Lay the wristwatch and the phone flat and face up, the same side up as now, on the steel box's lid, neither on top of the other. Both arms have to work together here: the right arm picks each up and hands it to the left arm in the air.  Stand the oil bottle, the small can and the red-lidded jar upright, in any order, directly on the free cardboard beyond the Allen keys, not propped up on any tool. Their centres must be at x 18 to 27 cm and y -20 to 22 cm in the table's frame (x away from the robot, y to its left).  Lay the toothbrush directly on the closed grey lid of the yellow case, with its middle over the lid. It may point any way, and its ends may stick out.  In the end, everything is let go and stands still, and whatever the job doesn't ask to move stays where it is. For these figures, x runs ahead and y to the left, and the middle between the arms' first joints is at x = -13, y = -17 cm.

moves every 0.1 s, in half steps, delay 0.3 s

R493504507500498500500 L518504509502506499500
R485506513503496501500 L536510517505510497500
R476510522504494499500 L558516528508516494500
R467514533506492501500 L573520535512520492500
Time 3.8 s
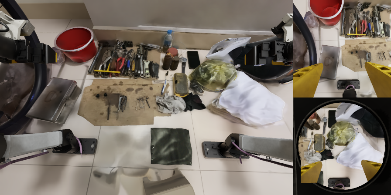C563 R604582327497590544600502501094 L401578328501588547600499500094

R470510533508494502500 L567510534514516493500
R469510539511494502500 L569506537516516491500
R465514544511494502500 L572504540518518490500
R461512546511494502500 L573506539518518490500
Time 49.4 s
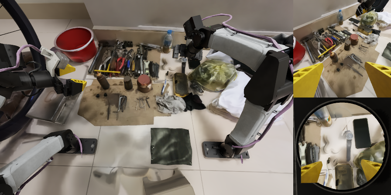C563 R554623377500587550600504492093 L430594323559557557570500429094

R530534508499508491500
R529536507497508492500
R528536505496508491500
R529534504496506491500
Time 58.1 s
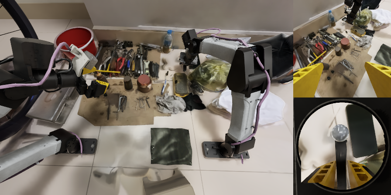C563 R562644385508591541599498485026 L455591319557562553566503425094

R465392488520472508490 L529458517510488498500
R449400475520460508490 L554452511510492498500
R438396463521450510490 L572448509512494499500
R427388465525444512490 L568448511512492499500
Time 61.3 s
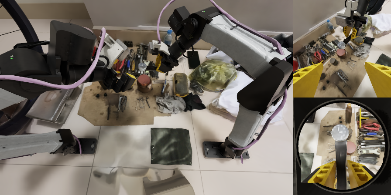C563 R510604340440579490490505599026 L479581320552561559569510428094

R474450467504480512490
R476450465504480512490
R477452470504482512490
R481454472504486512490
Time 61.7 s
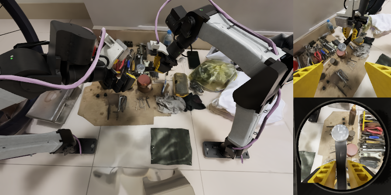C563 R508603339440579486483505598026 L479581320552561559569510428094

R485456474504490512490
R487456477504492512490
R485456479504494512490
R485456479502494513490
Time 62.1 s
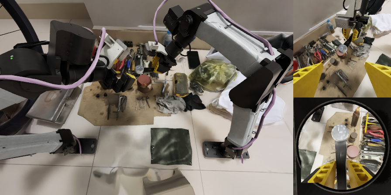C563 R507602337441579483478504597026 L479581320552561559569510428094

R487458482502494510490
R494462487504496509490
R499470491505498507490
R503484493
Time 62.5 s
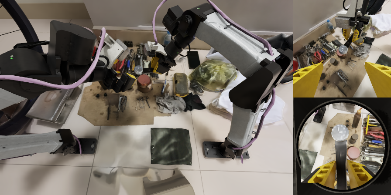C563 R506601336440578482476504597026 L479581320552561559569510428094

R504486495
R503492498
hold
R502506499
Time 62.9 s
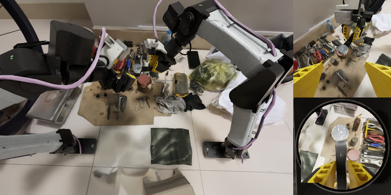C563 R505598335437576482474502597026 L479581320552561559569510428094

R500506500
R501506502
hold
hold
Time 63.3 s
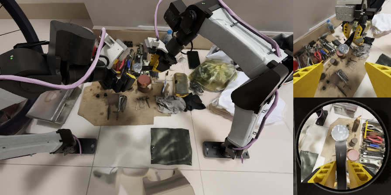C563 R505597335437575482474502597026 L479581320552561559569510428094

L510508510500500500472
L520514522499502498472
L533524533499504498485
L544534542
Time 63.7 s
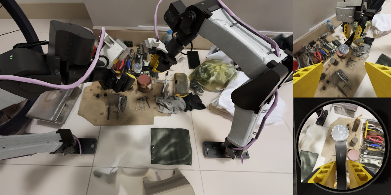C563 R505597335437576482474502597026 L479581320552561559569510428087

L533530533
L530526530
L527520528
L528526529
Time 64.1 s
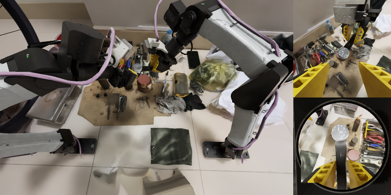C563 R505597335437576482474502597026 L483583323553561559569510428066

L522526524
L516524520
L514522517
L515524519
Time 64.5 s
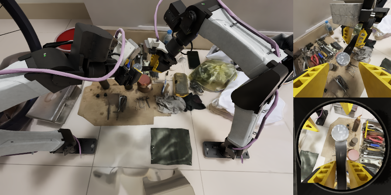C563 R505597335437576482474502597026 L487586327553561559569509428066

L515530519498504504500
L515532519498504504500
L513530518
L510526515
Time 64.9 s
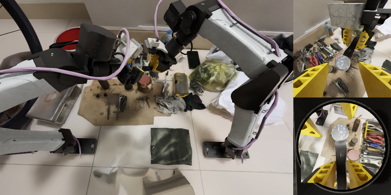C563 R505597335437575482474502597026 L488586328554560559569509428066

L508524512
L504524509498504504500
L503524508496504505500
L503524508496504505500
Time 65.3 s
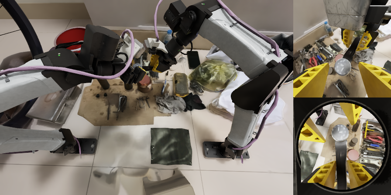C563 R505597335437575482474502597026 L490588330554560559569509428066

L503524505496502505500
L503520505
L501512502
L500508500
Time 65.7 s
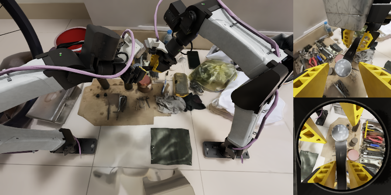C563 R505597335437575482474502597026 L490588331554560559568510427066

L498506501
L499506498
L497506499
L499506498
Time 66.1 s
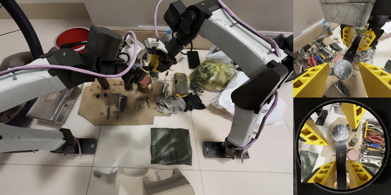C563 R505597335437576482474502597026 L491590331554561558567510427066

L499504498
hold
hold
hold
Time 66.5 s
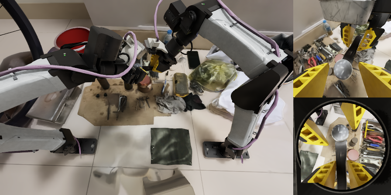C563 R505597335437576482474501597026 L491590331554561558567510427066

hold
L500500500500500500460
L500500500500500500460
L500500500500500500460
L502500499499502498462
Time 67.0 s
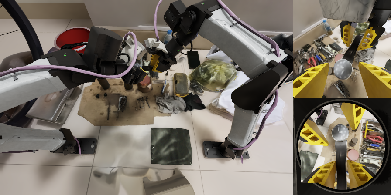C563 R505597335437576482474501597026 L491590331554561558567510427057

L502500499499502498462
L502500499499502498462
hold
hold
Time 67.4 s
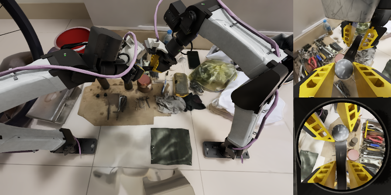C563 R505597335437576482474501597026 L490590331553561558568510427038

hold
hold
hold
hold
hold
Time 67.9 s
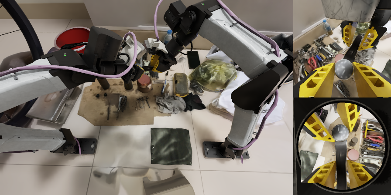C563 R505597335437576482474502597026 L490591331554561558568510427038

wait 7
R500498500500500500540 L501498497
R499498498500500500540
R500498500500500500540
R501500497497500499532 L495496503
R517490500498502501527 L474496501504496502490
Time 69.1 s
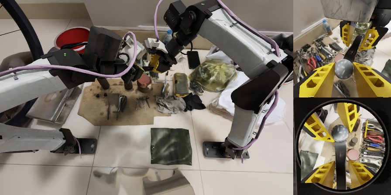C563 R505597335437576482475501597047 L491591331555561557567509426038

R535480505497506502513 L453494496504496502490
R556472515498512504500 L427490490504494502490
R578464521496520505500 L412478485504494499490
R567464512496518505500 L430474487506496498490
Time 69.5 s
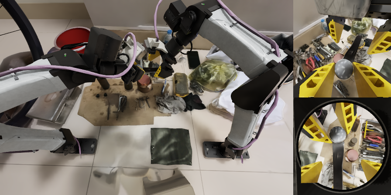C563 R505597336437576483475501597093 L490592330555562555566508425038

R557478519498524504500 L430484490506486498490
R548496527497530502500 L427498492504476499490
R533506523494526502500 L434504497503476501490
R540506543498536501500 L430498505506464498490
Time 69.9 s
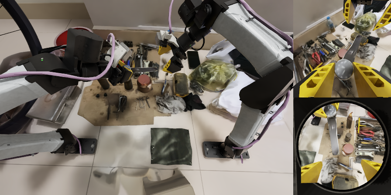C563 R516594342434575490485500599093 L478590329553561559569509428038

R546506556500542500500 L430494512509454496490
R554510565502550499500 L423500515509444496490
R558508574503554498500 L418494518511440495490
R559510578503556498500 L416492519513438494490
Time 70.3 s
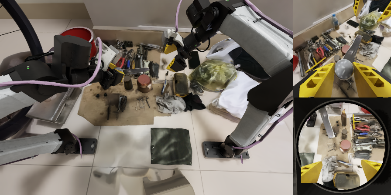C563 R522597345433574496498504600093 L469591327547561564576509435038

R560510580505556497500 L414492516513436494490
R560510580505556497500 L413494514513436494490
R562508579505556497500 L411494513513436494490
R562506579505556497500 L410496511513436494490
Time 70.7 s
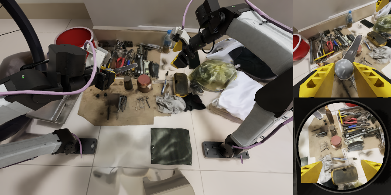C563 R530601355435575511523505597093 L458593328530558575590509457038

R565508579505558497500 L408496508512434496490
R566512581504558495500 L405496507512434496490
R566518581502558496500 L402498507512434496490
R567524583502560496500 L401500505512434496490
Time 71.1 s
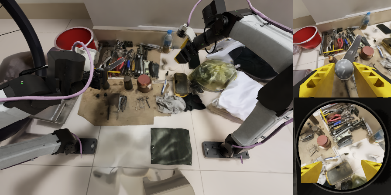C563 R539604366441576527547505588093 L448594329510555583598508483038

R566534585499560496500 L400500503512434499490
R568544587497560495500 L400500499512434499490
R570548588497560495500 L400504496510434500490
R571536589499560496500 L398510486509434503490
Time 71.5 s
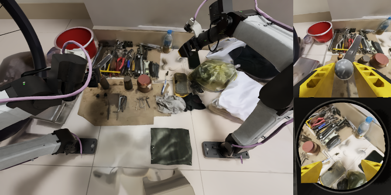C563 R548604375450576543568503574093 L437595330489552585599504510038

R571520592504562495500 L398512476508434504490
R572514594507562495500 L396518462507434507490
R573516591505562497500 L394522452506434508490
R574524585504560495500 L394526442505436511490
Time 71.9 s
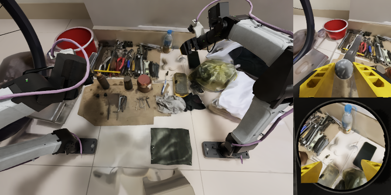C563 R557612385464579550584505553093 L425597330468551580593500537038

R574526582501560494500 L397524435504438512490
R559522561501546494500 L418514448504454512490
R559526557499544496500 L419512447505454514490
R564532553498546494500 L417512443503452515490
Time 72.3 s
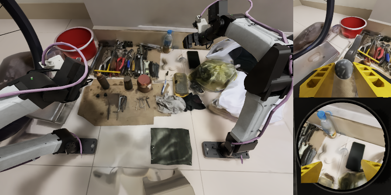C563 R566615397479579558595503530093 L413602324447552568578498562038

R556532549498540494500 L426508449501458516490
R556550546497534495500 L426506449501460519490
R556566542495528496500 L426506446501462519490
R551564542497524495500 L429504450501464519490
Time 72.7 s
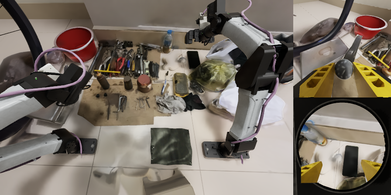C563 R572617406490578562599503512093 L404607318435553555563497578038

R547566540497518495500 L434502453498468518490
R538560534499514496500 L442496458498472518490
R530552530499510496500 L447494462496476519490
R524536525502508496500 L458490468496482519490
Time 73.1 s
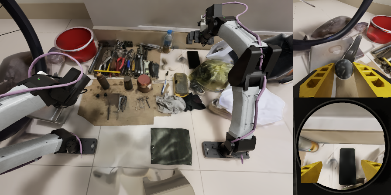C563 R577625413497579561600503502093 L396611312426553542547497588038

R521530527505508497500 L462488470496486519490
R520526522505508497500 L463488472495488521490
R519526524507506495500 L463488472495488521490
R518530522505506497500 L466486475494488519490
